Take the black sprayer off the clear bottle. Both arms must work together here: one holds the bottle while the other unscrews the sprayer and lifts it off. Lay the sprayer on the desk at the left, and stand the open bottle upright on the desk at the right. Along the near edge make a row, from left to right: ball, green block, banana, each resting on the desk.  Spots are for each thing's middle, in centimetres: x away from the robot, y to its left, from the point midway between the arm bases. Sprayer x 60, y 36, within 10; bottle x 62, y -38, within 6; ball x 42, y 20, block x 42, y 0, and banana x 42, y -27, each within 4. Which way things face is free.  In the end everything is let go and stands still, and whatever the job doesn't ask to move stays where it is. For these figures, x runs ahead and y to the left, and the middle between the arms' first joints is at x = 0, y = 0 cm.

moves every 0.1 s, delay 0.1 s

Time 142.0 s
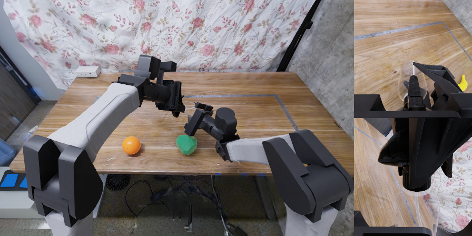C547 R508626377438502578547421539057 L494612365560563550579464451029

L502495506495492491490
L502495506487484484490
L502495505480478478490
R499502499 L502496504475474474490
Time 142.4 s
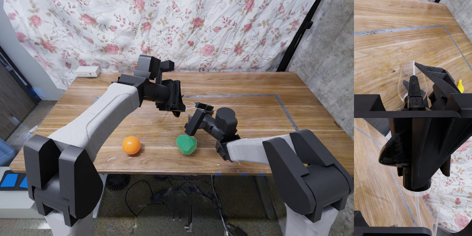C547 R508625377438502579547421539057 L495612365559563551581453464029

R499503499 L501497504473472472490
R499504499 L501498504472471471490
R499504499 L500499504471471471490
R498502499 L499498505471470472490
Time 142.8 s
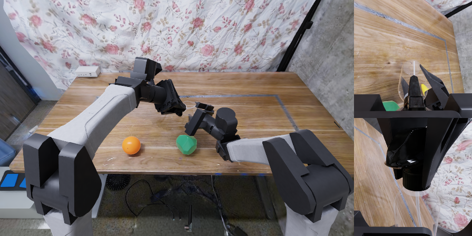C547 R509626377439502579547421539057 L495612365561562550570429502029

R497500499 L497497505471469472490
R496498499 L496496504471469472490
R495496499 L495495503471468473490
R495493500502498501490 L494493503471468473490
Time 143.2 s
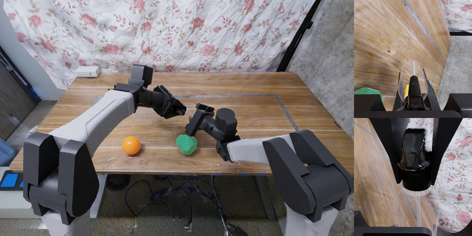C547 R509628377440505580547421541057 L496614365563561549544421542029

R495492500503498501490 L493493503471468473490
R495491500503498501490 L493494503475472477490
R495491500503498501490 L493496503479477481490
R495491500503498501490 L489492496486485487490
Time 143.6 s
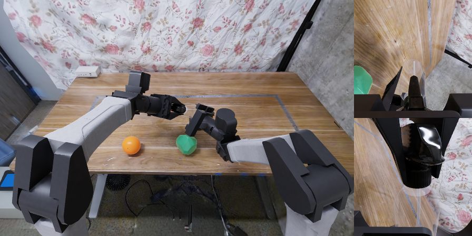C547 R509628377440505580547421541057 L496612365563560549512430570029

R494491500503497501490 L484489490492491492490
R494491500503497501490 L484489489496495496490
R497491501503499501490 L481485487498497498490
R499493502 L479483485
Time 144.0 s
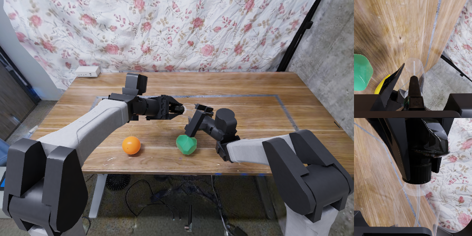C547 R508627377438504578546421541057 L494611363564559549503434575029

R500495502 L479484485
R500496502 L480486485
R500497502 L489492489
R500498502 L496498492499501500490
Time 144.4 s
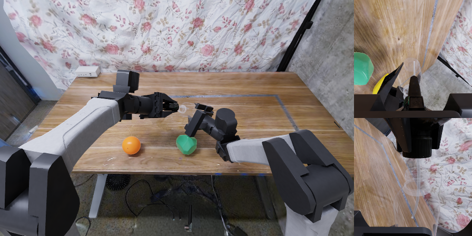C547 R508626377438503578546421540057 L489606362562559552500434575029

R501498502 L498500493
R501498502 L498500493
R500498502 L498499494
R500498502 L498499494
R500498502 L498499494
R500498502 L498499494
R500498502 L498499494
R500498502 L498499494
R500498502 L498499494
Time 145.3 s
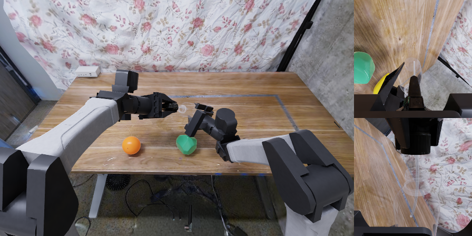C547 R508626377438503578546421540057 L489607361562559551500435576029

L498499494
L498499495
R500502500 L498499495
R501503499 L498498496
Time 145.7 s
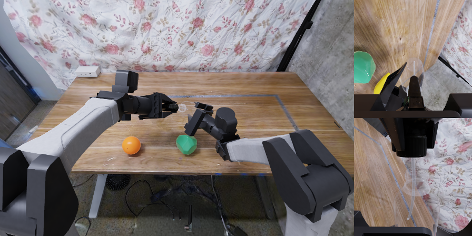C547 R508625377438502578547421539057 L489607361563560550501435576029

R501503499 L498498496
R501502500 L498498496
R501503500 L498498496
R501503500 L498498496
R501503500 L498498496
R501503500 L498498497
R501503500 L499497498
R501503500 L499498499
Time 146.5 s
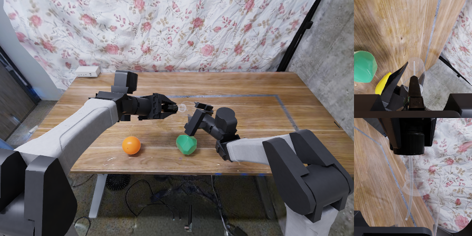C547 R508625377438502578547421539057 L489606360563559550501435576029

R501502500
R501502500
R501502500
R501502500
R503505503 L497498498500499501490
R504507506 L494496495
R510511510 L494489489
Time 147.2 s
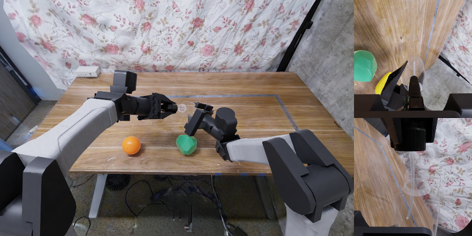C547 R508625377438502578547421539057 L488606359563560550501435576029

R513517513 L494482484500500500490
R519526516 L495478480
R523530518 L494476478
R526525517499498502490 L486486484501500503490
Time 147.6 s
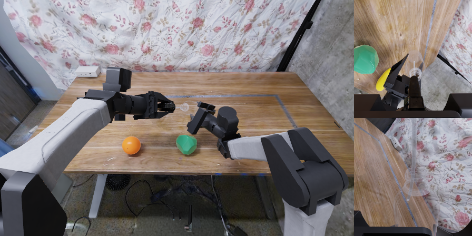C547 R513630382439504579547421540057 L486598354563558551501433575029

R528519516499498505490 L478495491502498506490
R529510513498497508490 L472512504504498510490
R529505510496498510490 L469526513505499512490
R526503507495497510490 L470534519506499514490
